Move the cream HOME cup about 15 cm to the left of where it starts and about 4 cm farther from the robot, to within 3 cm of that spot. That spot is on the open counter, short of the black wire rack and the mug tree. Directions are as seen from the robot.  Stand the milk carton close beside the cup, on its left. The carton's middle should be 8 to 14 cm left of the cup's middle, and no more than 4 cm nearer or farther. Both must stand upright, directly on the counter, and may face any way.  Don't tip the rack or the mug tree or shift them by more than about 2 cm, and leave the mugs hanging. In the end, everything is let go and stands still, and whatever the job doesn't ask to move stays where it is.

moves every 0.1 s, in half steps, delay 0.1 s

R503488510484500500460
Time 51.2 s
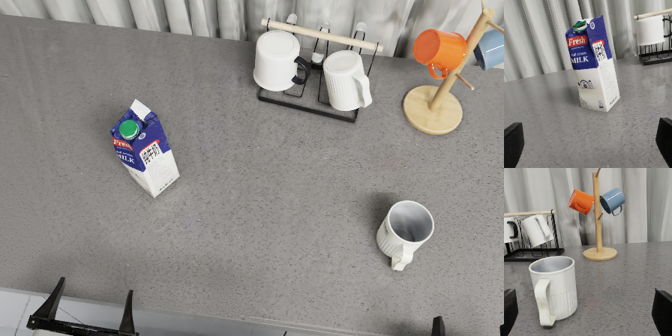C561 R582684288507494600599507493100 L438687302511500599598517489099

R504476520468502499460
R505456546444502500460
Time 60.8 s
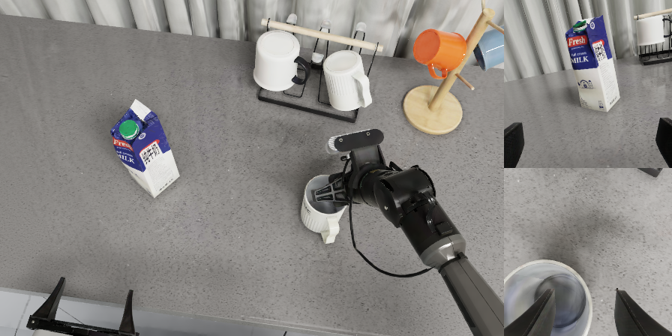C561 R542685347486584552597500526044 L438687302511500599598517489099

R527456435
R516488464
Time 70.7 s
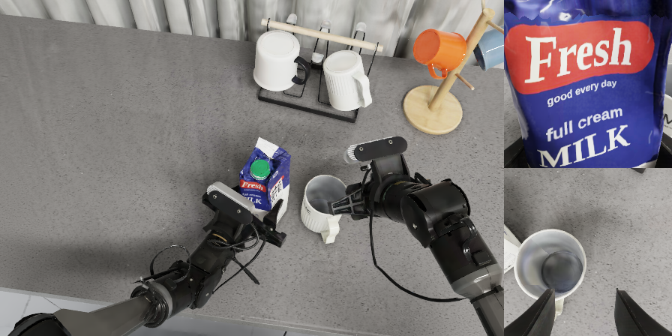C561 R545679339486584553597500526044 L505695347551524583586496449066

L516502496511508505500
L516504496511508505500
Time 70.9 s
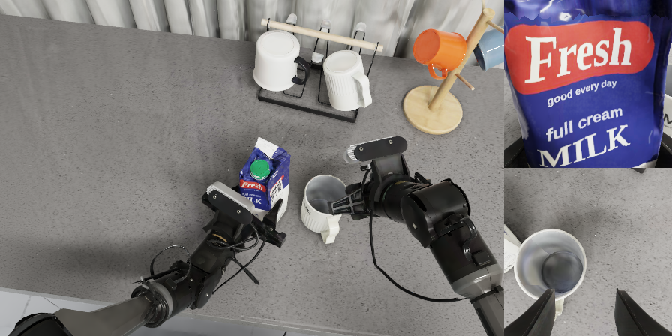C561 R545679339486584553597500526044 L505695347551524583586496449066

L516502496511508505500
L514502497509508505500
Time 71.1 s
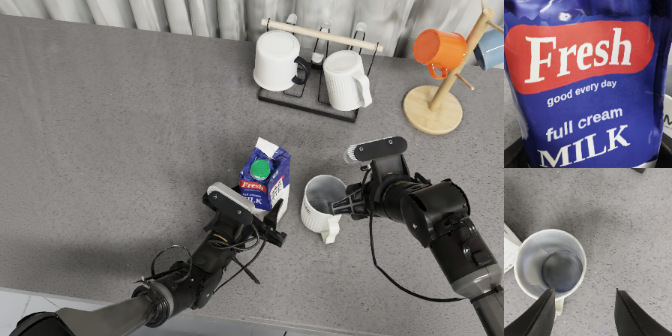C561 R545679339486584553597500526044 L505695348551523583586497448066

L510502495507508505500
L506502495502506504500
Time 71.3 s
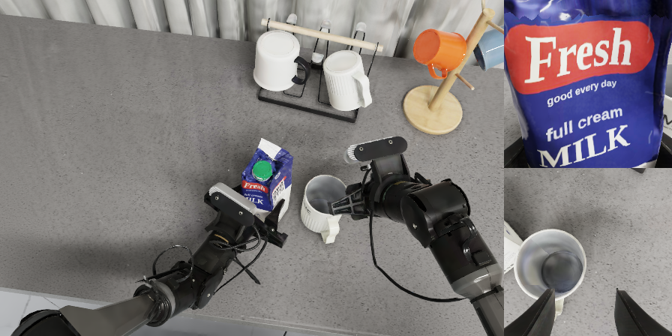C561 R545679339486584553597500526044 L506695347552522582584500446066

L502502498
hold
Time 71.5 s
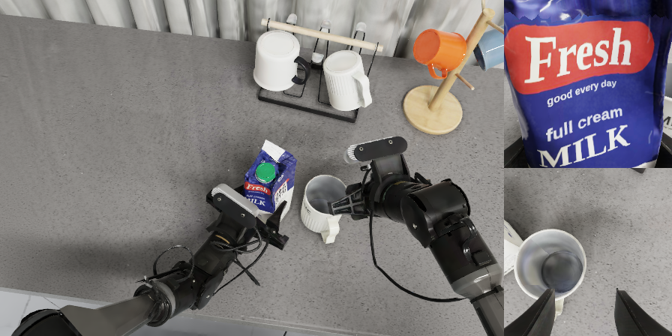C561 R545679339486584553597500526044 L507695347554521582583501445066

hold
L498502500
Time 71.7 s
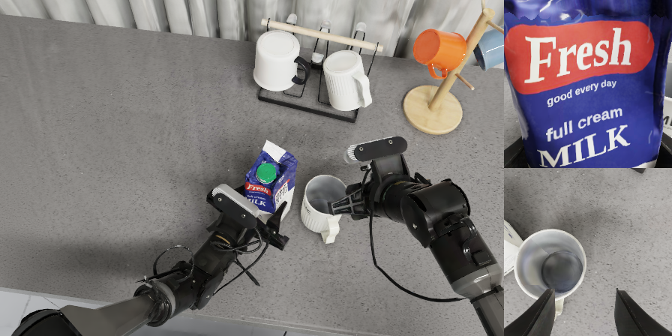C561 R545679339486584553597500526044 L507695347554521582583501445066

L498502500
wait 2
L498502500500498500533
L500502500500498500533
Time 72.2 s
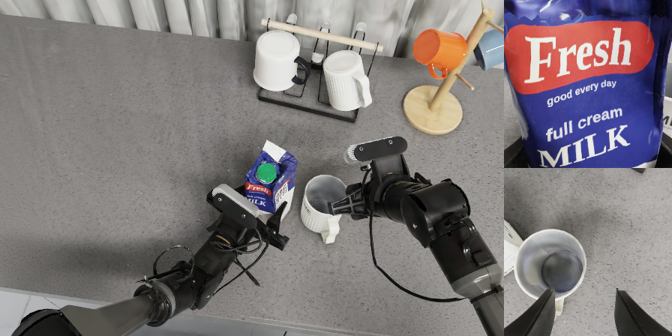C561 R545679339486584553597500526044 L507695347554522582583501445079

L498500500500498500520
hold
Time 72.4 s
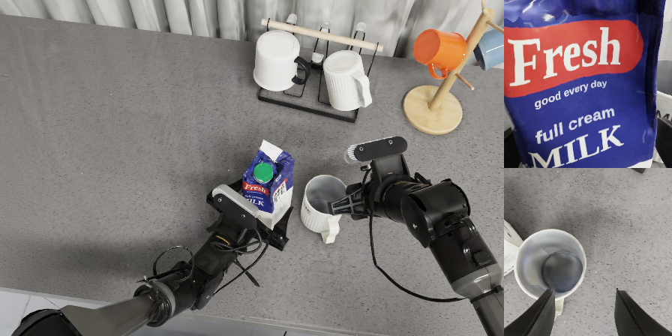C561 R545679339486584553597500526044 L507695347553522582584501445098

hold
hold
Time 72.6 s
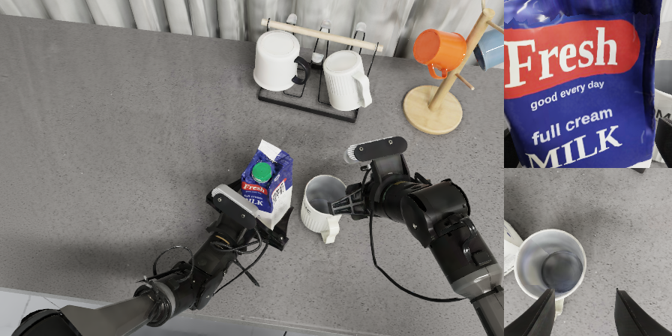C561 R545679339486584553597500526044 L506695347553522582584501445098

hold
L493494487
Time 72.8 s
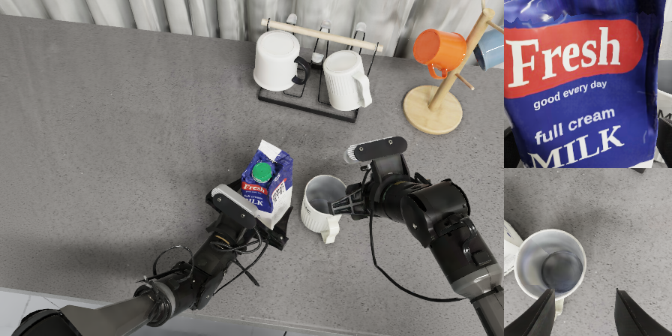C561 R545679339486584553597500526044 L506695347553522582584501446098

L483488472
L464478445
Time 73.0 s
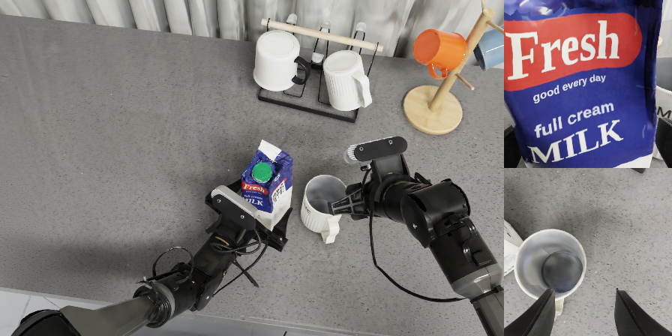C561 R545679339486584553597500526044 L505696345553523582584501446098

L452466426
L445462417
